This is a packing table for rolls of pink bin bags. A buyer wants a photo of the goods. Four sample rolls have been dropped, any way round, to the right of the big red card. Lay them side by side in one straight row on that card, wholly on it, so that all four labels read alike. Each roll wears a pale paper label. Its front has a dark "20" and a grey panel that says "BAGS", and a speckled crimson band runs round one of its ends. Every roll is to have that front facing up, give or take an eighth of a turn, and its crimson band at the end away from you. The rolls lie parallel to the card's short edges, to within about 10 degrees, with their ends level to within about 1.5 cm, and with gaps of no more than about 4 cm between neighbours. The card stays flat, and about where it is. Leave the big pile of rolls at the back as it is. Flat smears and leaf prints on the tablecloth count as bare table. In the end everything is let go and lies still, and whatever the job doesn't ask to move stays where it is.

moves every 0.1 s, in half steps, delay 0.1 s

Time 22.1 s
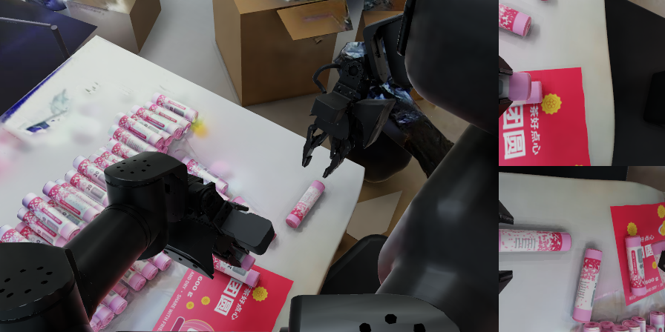C558 R538717383466581452418500558039e633633407 L497715333542589484453506412018e459617276

R507506496 L478510446469492480490e513534502
L488508470486496489490e510528496
L502502490496500493490
L499502496
hold
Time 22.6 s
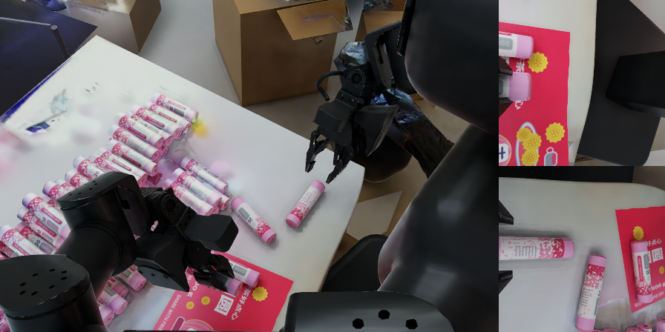C558 R539717382467582453419500558039e634633407 L494717325551581472457496410018e461622277

L504500499
L504500499
L504500499
hold
hold
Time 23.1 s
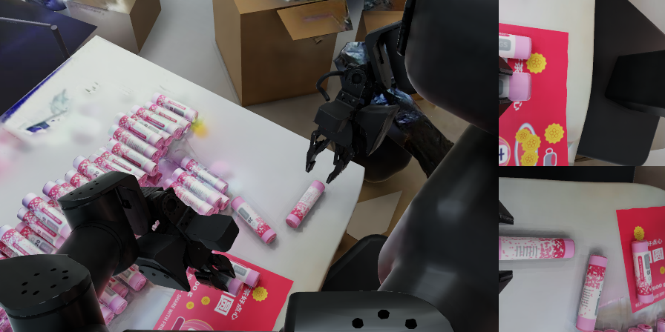C558 R539717382467582453419500558039e633633407 L495717325552581472456497410018e461622278

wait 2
R497512497 L503510497
R494522494 L504522496
R490546487500498500500 L513544493
R487562484 L517560492501498499490
R489562483 L517560489
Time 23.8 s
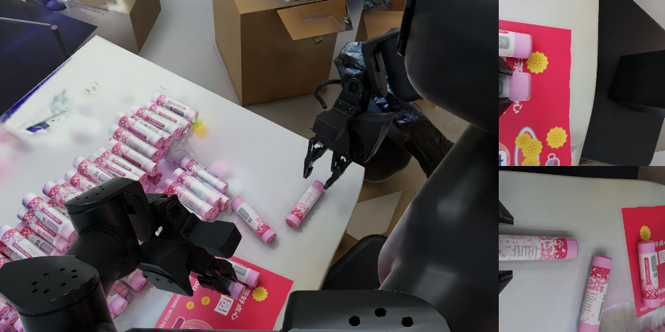C558 R538725380467582453418500557039e631637405 L496724325552581473456498410018e463626279

R490550487 L513550490
R492530494 L509530494
R494516500 L504516496
R496504501500500500461 L501504499500500500514
R496502501500500500461 L503500500500502500513
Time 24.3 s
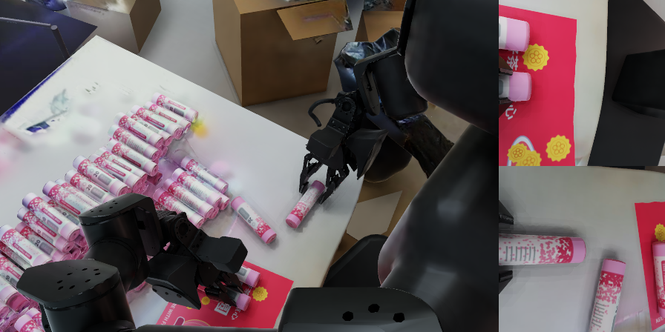C558 R537732379467582453418500557033e628642402 L498731323552581473457498410018e466630280

R497502500500500500474 L496478504500502500511
R500502500500500500482 L490456507
R500496500500500500482 L481430515500496500500e478468472
R500490500500500500482 L480416520499494499500e478466469
R500460500 L491422537493480490518
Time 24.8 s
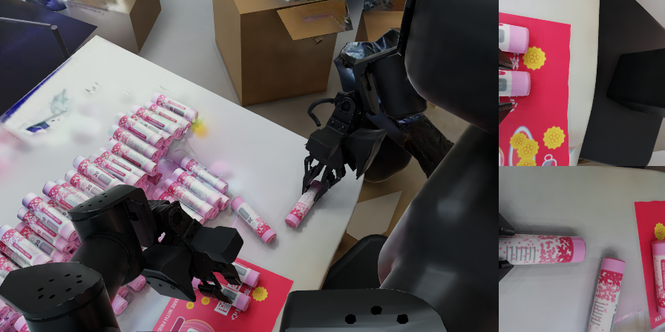C558 R536732378467582453418500557019e629641403 L495719324553580472458496409029e463626278

R499434501 L501436550489468483518
R487424504513496513490e531470509 L502448554483460480513
R479426507525494523490e537470506 L504450558479458479500
R473426504541490539490 L505450562478456477500
R466424505552484550490 L505452562478456477500
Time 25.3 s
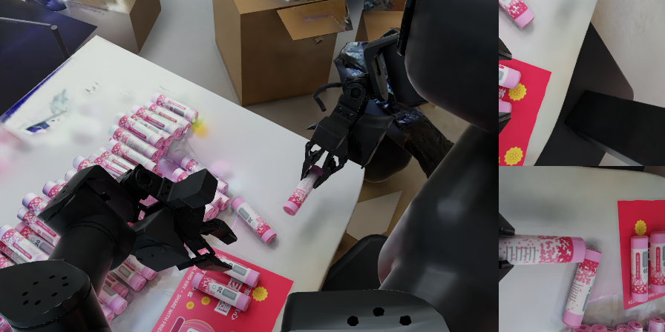C558 R533717380459583464417482553019e634635405 L496706336573566481486487402047e462624277

R466424500556482551490 L507452561476456476500
R467426498556482551490 L508452562476456476500
R469428497556482551490 L505454565475458477500
R470430498556484551490 L505454568475458477500e504506507
R469432497556484551490e520508480 L504452572475458477500e504506504
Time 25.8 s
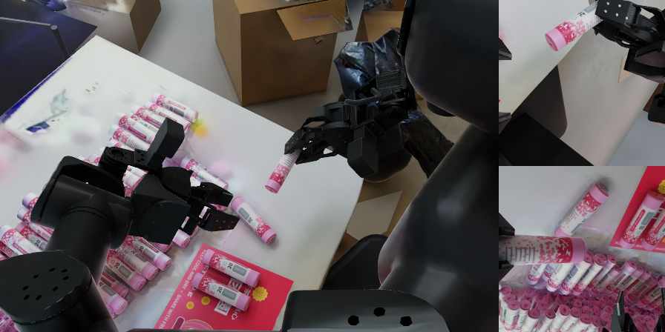C558 R522695384420561499440421510019e641628405 L498693354589545504523462411047e462624280

R469434500555484550490e514518478 L505450571475456474500
R472442503549488547490 L505454568476458476500
R473448507546490541490 L502458565478462477500
R484472501527492524490 L502470545485476484500
R493492501510498510490 L501482527490486493500
